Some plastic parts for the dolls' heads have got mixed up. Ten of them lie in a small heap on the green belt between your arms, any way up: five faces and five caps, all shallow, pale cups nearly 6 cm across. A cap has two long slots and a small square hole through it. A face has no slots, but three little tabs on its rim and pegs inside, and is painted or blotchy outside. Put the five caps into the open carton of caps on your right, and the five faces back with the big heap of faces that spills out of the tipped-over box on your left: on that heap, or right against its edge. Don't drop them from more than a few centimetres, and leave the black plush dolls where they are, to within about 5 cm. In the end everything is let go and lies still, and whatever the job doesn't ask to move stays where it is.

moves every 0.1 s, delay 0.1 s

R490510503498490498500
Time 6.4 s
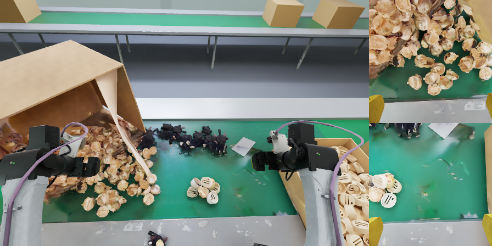C546 R583647340499588548600498505095 L412645332498587548600501502094

R481520506496481496500
R469532510493469493500
R463537514492462492500
R461538517493458491494
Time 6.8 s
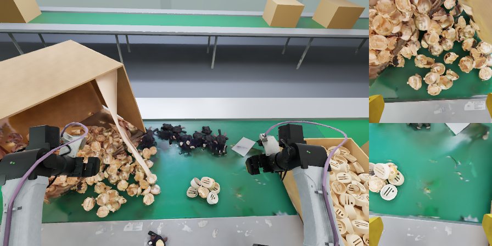C546 R577654341494591542597495523095 L412645332498587548600501502094

R460538517493456492494
R460538516494455492494
R459538515493455492500
R459539513493455492500
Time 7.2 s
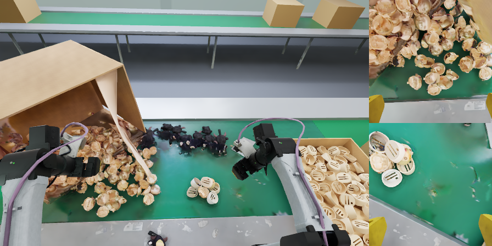C546 R565667346488595528578492562087 L412645332498587548600501502094

R459539513492455493500
R461539512492455493495
R461538512492454493495
R461535513493454493495
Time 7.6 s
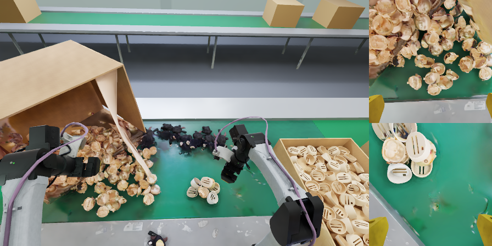C546 R552681350487599511542496590083 L412645332498587548600501502094

R461533514493454493500
R466531512493458493500
R470529509493461493500
R484517502495473495500
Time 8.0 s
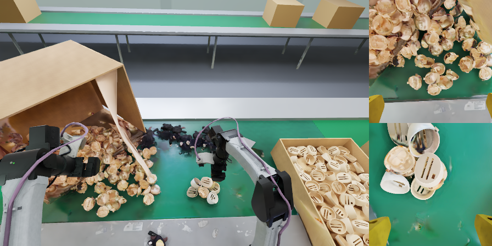C546 R539693355492600499500501600080 L412645332498587548600501502094

R495506497496484496500
R503498493497492498500
R503497493497495498500
R503497493496497498500
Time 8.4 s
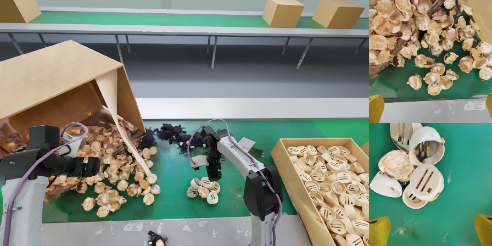C546 R535697357495600497483502599080 L412645332498587548600501502094

R503497493496498499500
R503498494497499499500
R502501495497500499500
R501502496
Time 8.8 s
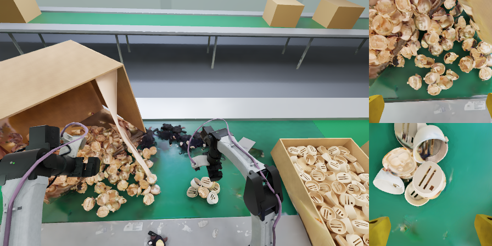C546 R536696356496600496481503598080 L412645332498587548600501502094

R501502498
hold
hold
hold
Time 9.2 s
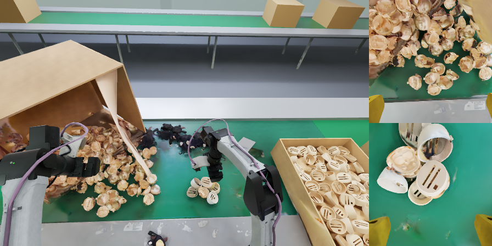C546 R536696355496600494481505598080 L412645332498587548600501502094

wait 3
R498511500500502499500
R496523501501505497500
R496540500501506496500
R496552500501506495500
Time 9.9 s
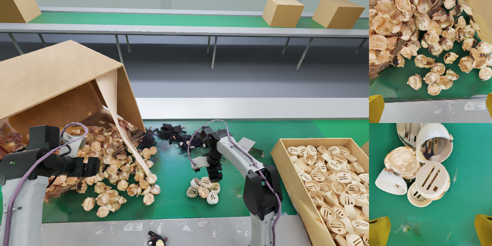C546 R536699355497600493483506598080 L412645332498587548600501502094

R496551501502504497500
R497546505504503498500
R497536507505502500500
R496530508505502500500
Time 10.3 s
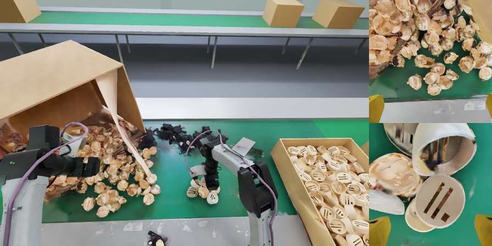C546 R536715353501600491486509599080 L412645332498587548600501502094

R496520506504501501500
R497511505504501500500
R498505503503501500500
R499503501
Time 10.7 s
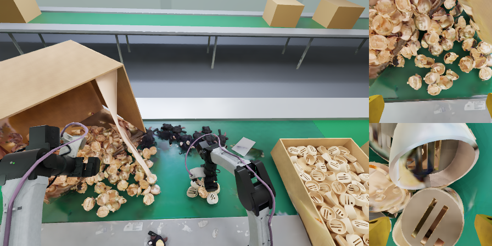C546 R536720354501600493486507599080 L412645332498587548600501502094

R499503499
R499503498
R499501499
hold
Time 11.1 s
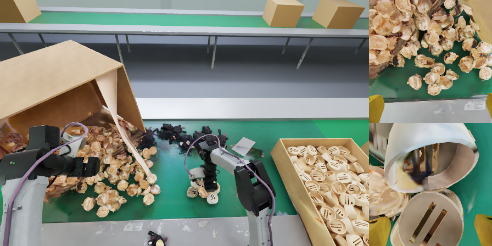C546 R536721354501600494487506599080 L412645332498587548600501502094

hold
hold
hold
hold
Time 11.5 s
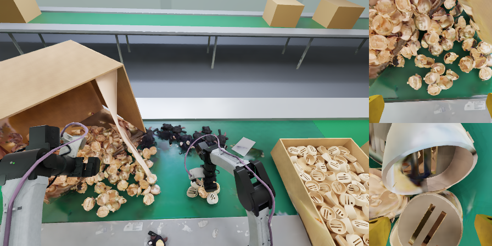C546 R535721354501600495487505599080 L412645332498587548600501502094

R500499500500500500460
R500499500500500500460
R500499500500500500462
R500499500500500500468
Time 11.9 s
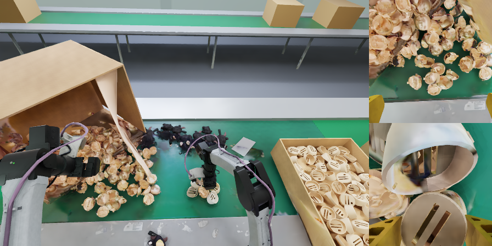C546 R535721354501600495487505599055 L412645332498587548600501502094

R500499500500500500468
R500499500500500500468
R500485501 L510508494499503500500
R500472501 L520515488499505500500
R508457502501502500490 L538527478499510499500
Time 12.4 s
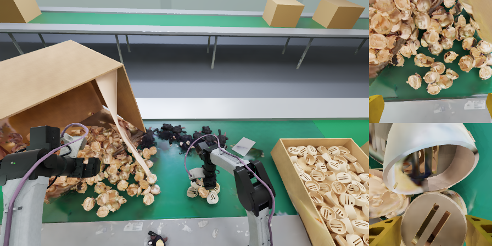C546 R536721354501600494487506599055 L413647331499588547600500501094

R516446503502505501490 L549530473501513499500
R541446501504515501490 L555533470502514499500
R563451500506524500490 L556535472502513499500
R579460497506530499490 L559534476502512499500
